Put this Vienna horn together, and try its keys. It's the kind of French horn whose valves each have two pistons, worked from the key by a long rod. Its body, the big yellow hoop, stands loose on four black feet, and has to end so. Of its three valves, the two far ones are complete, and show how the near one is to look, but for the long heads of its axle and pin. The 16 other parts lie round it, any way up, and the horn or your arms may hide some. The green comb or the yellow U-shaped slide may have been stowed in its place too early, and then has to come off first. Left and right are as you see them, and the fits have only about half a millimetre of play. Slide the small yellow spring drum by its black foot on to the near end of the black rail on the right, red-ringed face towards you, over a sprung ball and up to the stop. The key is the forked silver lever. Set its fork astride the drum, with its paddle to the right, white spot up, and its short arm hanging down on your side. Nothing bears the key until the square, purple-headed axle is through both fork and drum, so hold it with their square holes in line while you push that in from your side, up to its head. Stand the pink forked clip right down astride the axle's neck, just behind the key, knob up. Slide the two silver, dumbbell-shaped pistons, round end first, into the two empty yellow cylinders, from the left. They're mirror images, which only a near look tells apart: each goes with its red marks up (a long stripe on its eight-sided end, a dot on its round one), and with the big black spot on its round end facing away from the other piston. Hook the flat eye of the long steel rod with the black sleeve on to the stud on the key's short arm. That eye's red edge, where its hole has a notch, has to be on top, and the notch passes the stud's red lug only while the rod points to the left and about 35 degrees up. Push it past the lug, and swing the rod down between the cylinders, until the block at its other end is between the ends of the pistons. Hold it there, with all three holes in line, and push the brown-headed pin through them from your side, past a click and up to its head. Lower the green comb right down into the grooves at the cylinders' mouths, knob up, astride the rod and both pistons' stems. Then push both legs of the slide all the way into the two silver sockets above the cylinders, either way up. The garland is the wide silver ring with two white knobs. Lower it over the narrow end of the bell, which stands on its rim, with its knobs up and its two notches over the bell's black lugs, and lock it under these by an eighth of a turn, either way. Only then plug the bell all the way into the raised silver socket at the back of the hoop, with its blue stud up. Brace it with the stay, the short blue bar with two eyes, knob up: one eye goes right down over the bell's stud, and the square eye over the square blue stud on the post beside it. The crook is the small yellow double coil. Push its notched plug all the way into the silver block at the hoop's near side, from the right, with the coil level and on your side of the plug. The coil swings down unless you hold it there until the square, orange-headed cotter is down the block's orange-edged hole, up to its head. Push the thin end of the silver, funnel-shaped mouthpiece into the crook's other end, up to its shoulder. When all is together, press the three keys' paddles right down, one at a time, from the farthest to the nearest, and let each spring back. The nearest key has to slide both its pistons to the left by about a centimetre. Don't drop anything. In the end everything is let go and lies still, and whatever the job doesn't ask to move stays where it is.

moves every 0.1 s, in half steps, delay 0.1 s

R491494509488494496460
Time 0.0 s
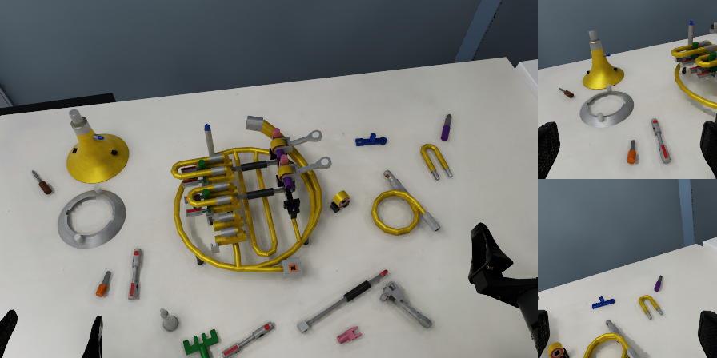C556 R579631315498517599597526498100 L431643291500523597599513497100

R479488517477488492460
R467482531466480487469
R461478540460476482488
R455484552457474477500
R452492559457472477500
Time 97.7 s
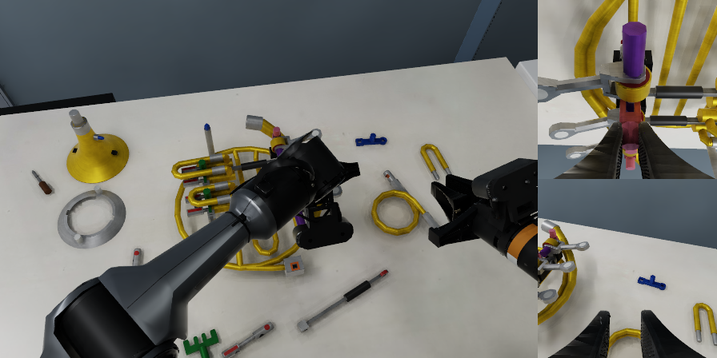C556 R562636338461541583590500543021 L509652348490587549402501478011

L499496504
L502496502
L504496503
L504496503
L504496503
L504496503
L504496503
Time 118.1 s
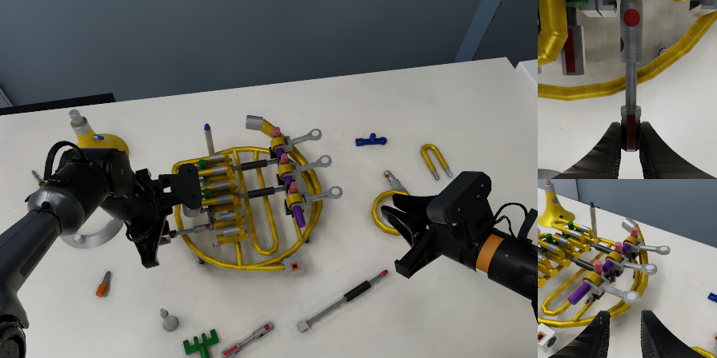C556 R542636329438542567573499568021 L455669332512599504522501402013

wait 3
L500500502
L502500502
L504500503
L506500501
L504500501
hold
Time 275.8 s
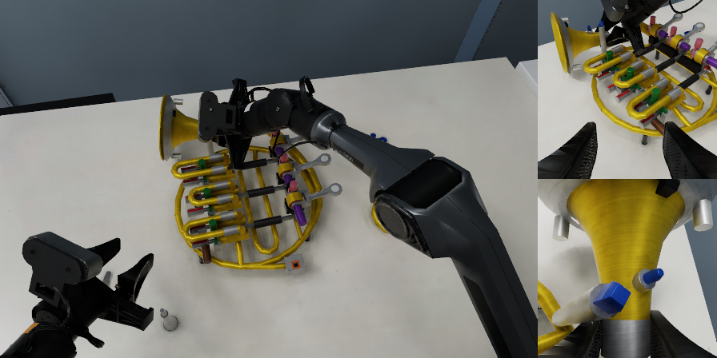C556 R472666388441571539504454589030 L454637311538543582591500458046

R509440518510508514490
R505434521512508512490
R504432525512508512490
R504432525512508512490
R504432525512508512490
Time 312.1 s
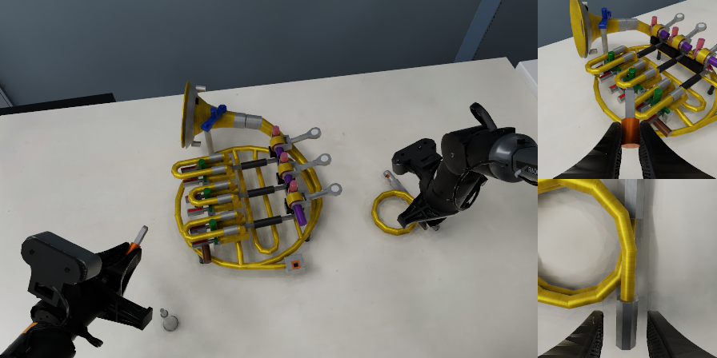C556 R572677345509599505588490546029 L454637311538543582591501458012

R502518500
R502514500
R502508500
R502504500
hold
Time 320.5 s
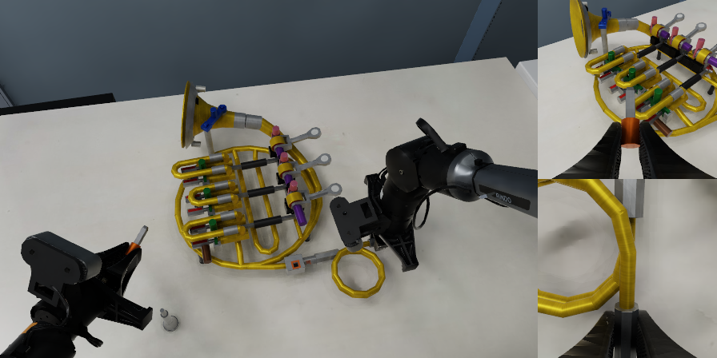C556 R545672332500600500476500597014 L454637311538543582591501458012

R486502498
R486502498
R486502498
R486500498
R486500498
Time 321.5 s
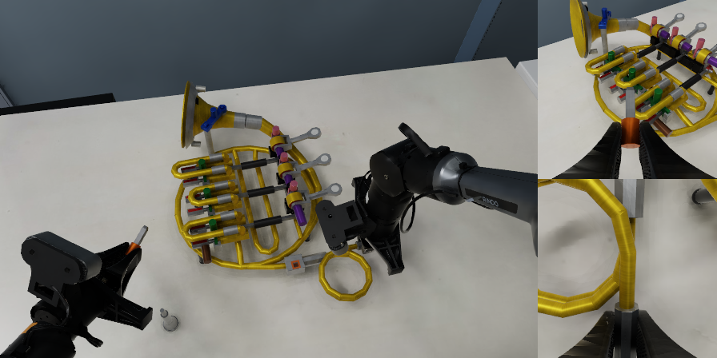C556 R539672330499600500477500597014 L454637311538543582591501458012

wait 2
L511496506494498487490
L522492512488498474490
L538486518478496458490
L547488522470496447490
L561490522459496437490
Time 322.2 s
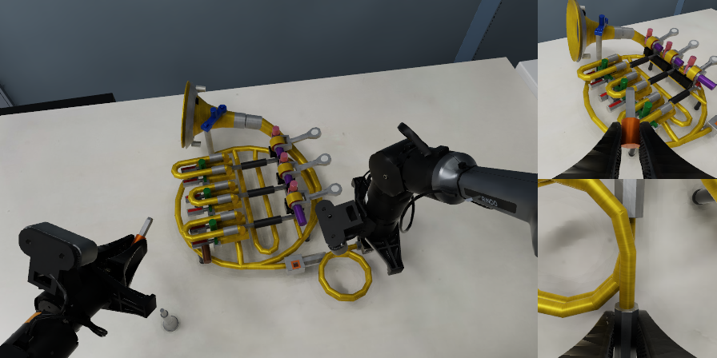C556 R539672330500600500477500597014 L457634314542541581591485461012

L571492523452496432490
L576496522444494430490
L576500520440492434490
L574508516435490439490
L573508513434488441490
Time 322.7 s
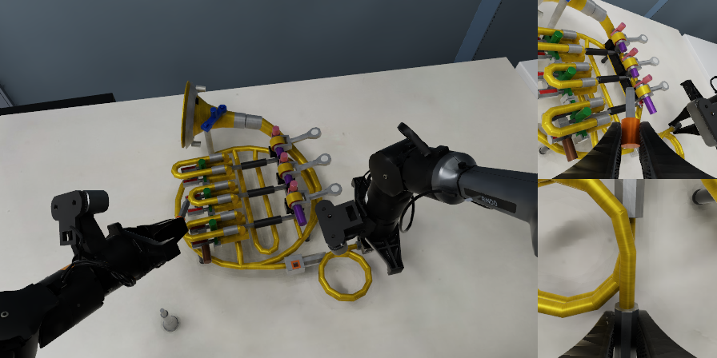C556 R539672330500600500477500597014 L470633320558544568573434481012

L571514509429484446490
L572516507427482450490
L568522505424480456490
L566526502423480460490
L565530500422476466490
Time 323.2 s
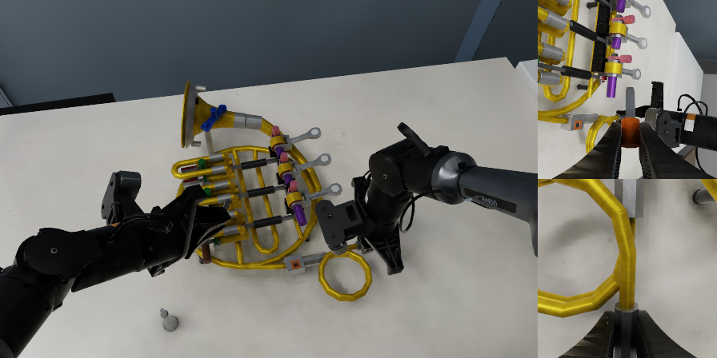C556 R539672330500600500477500597014 L484635323567551554543414528012

L565534498420474469490
L561538495419472475490
L558542493418470481490
L556546491419466487490
L554548488420464492490
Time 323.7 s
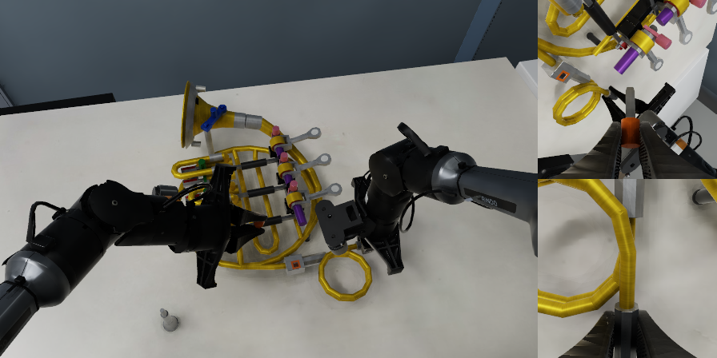C556 R539672330500600500477500597014 L497642324569562537515437576012

L551554488422462496490
L547556485425460498490
L539554486435462502490
L533552485443466505490
L524552488455474505490
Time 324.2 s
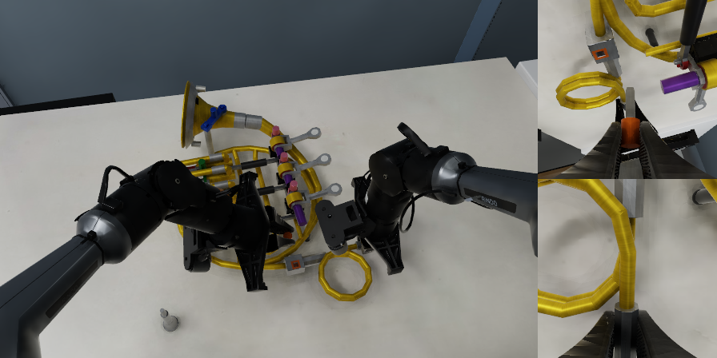C556 R539672330500600500477500597014 L507652323563575521489482598012

L518554489465480507490
L510550489479490505490
L506544491490496502490
L501528494
L501518494
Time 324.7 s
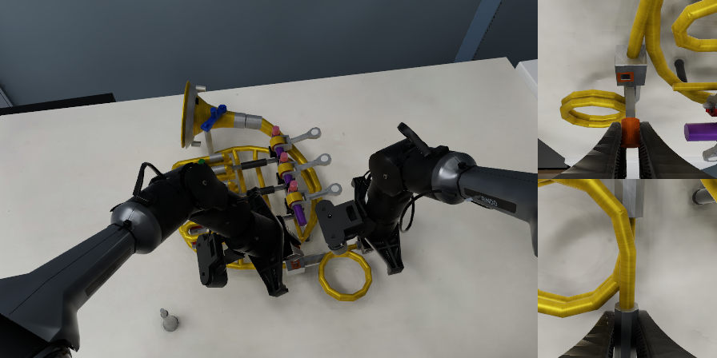C556 R539672330500600500477500597014 L509660322559580514478499598012

L501510492
L501508492
L501510492
L501508492
L503508494
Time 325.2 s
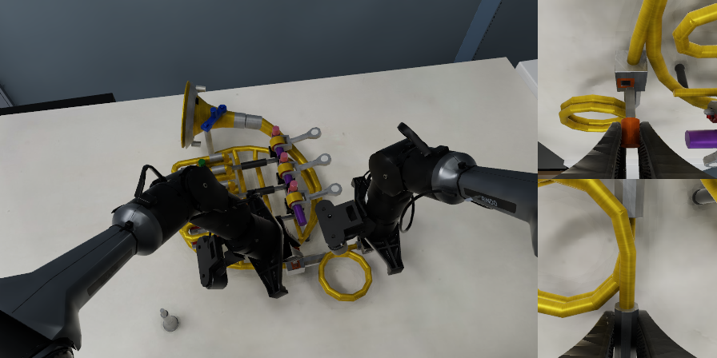C556 R539672330500600500477500597014 L509662322559580513478499598012

L503504496
L500504498
hold
hold
hold
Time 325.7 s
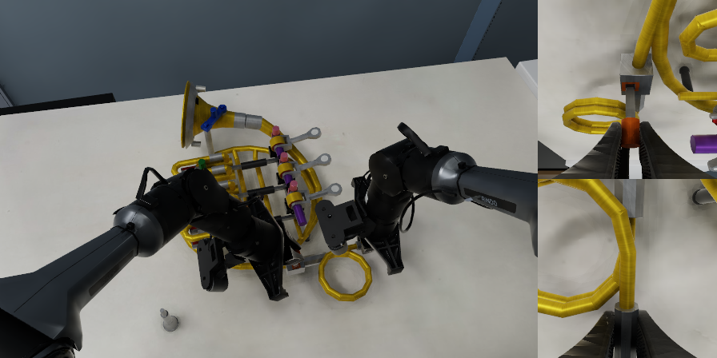C556 R539672330500600500477500597014 L509662321559580513479500598012

hold
L502500500
L504500501
hold
L502502500
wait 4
L502500500
L502502502
L502502502
L502504502
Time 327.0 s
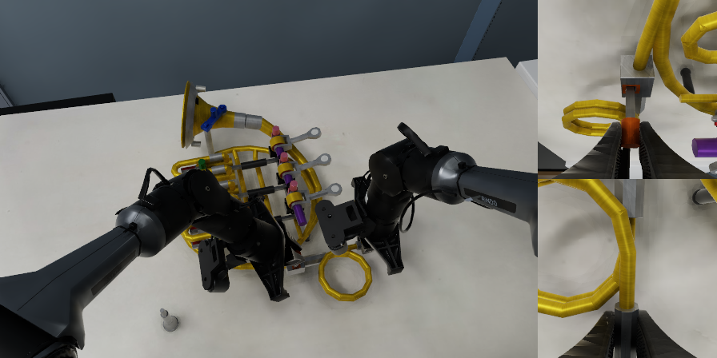C556 R539672330500600500477500597014 L510663321559580512479500598012

L502504502
L502506502
L500504500
L500504500
hold
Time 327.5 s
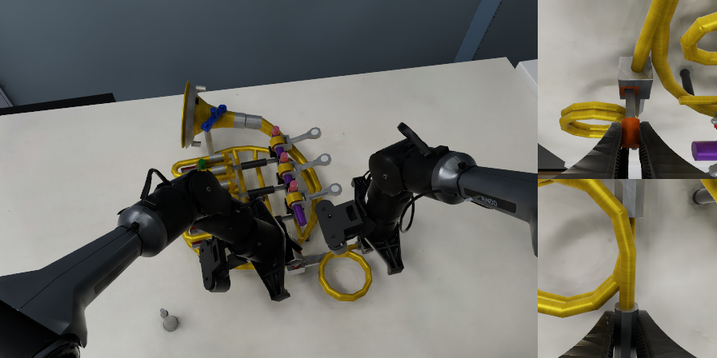C556 R539672330500600500477500597014 L510664322559580513479500598012

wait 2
L498500498
L498504498
L500506500
L500510500
L500512500
L500514500
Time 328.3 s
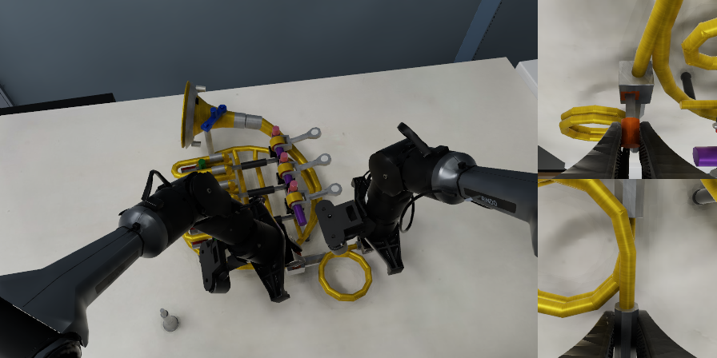C556 R539672330500600500477500597014 L510665321559580513479500598012

L500514500
L500516500
L500516500
L500514500
L500514500
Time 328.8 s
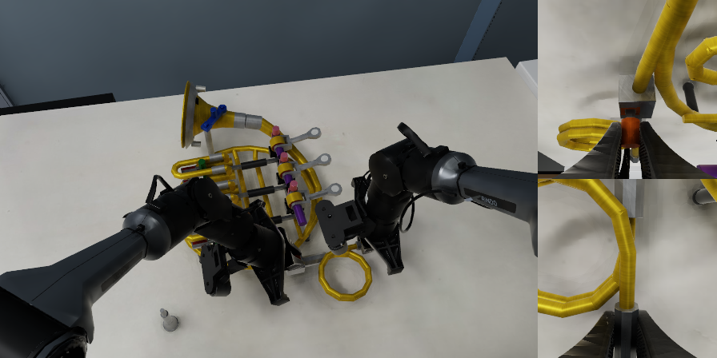C556 R539672330500600500477500597014 L510668321559580513479500598012

L500512500
L500510500
L500506500
L500500500
hold
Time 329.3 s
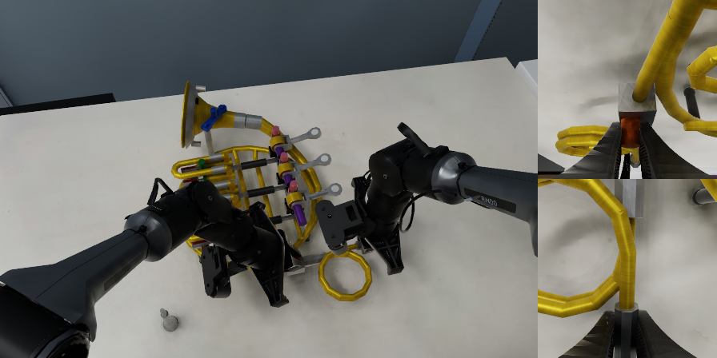C556 R539672330500600500477500597014 L510670321559580513479500598012

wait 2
R500500498
R502498498 L498500500
R502498498500502500519 L498500500500500500519
R502500498500502500519 L498500500500500500519
R500498500500502500514 L498500500500500500515
R500498498
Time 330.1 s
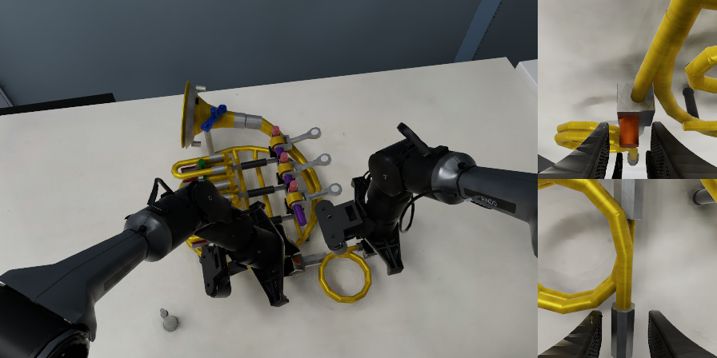C556 R539672330500600500477500597031 L510670322559579513479500598030

hold
hold
hold
R500490500 L494492499
R502482500 L488484498
R502466500 L479472495
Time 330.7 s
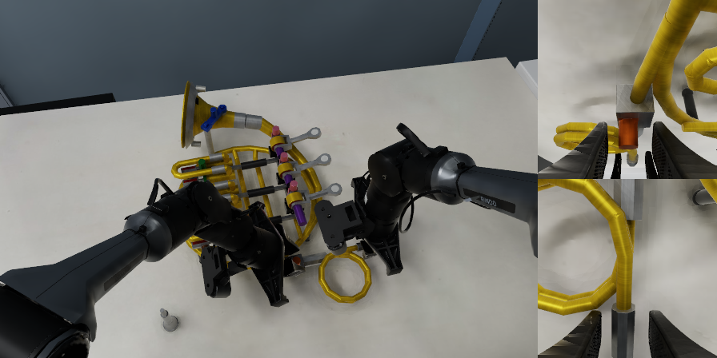C556 R539672330500600500477500597031 L510670322559580513478500598031

R502450500 L471460493
R502458502 L474468496
R502474500 L484480498
R504488501 L490492496
R504492501 L494494497
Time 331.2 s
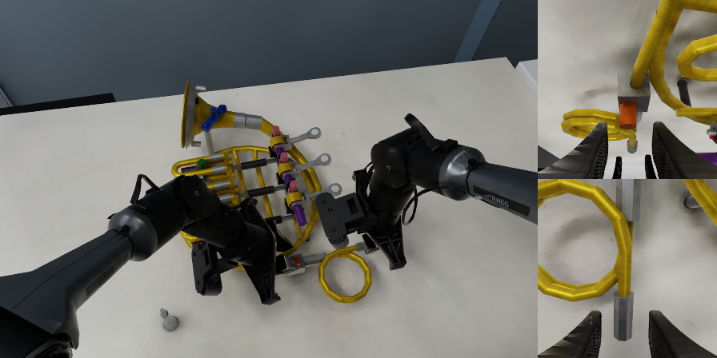C556 R539666330499600500477500597031 L507665321560579513479500598031

R504492503 L494494497
R502492502 L494494497
R502492502 L494496499
R502494502 L496498499
R502498502
R502500502
